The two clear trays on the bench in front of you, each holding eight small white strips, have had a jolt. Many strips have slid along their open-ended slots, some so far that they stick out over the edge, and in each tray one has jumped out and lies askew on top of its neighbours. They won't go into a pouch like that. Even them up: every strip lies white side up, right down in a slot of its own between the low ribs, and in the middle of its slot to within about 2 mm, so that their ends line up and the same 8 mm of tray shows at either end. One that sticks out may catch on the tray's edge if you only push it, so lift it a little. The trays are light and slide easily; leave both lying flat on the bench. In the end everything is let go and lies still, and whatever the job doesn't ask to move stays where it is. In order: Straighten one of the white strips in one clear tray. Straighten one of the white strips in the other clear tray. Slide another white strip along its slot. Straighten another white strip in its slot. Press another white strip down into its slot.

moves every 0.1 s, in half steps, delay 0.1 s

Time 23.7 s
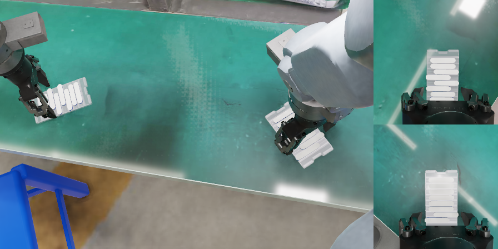C568 R521714321499600499585501553075e533558281 L394716349500600498527498404074e377568295

hold
hold
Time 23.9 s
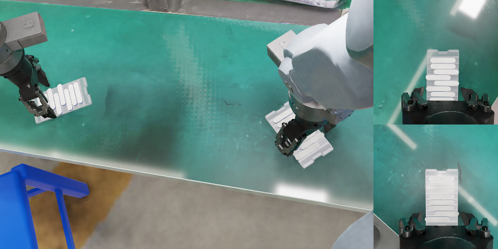C568 R522714320499600499585501553075e533558281 L394716349500600498527498404074e377568295

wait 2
R500500500500500500485 L500500498500502498487
R500500500500500500485 L500500498500502498487
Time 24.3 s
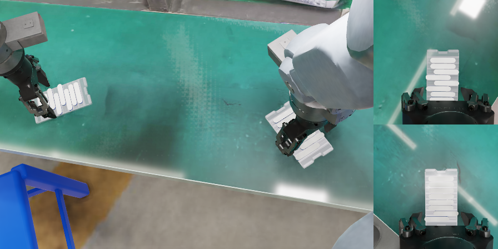C568 R522714320499600499585501553073e534558281 L394716349500600498527498404073e377568295

R500498500500500500478 L498498498500500500480
R500498500500500500486 L498498498500500500487
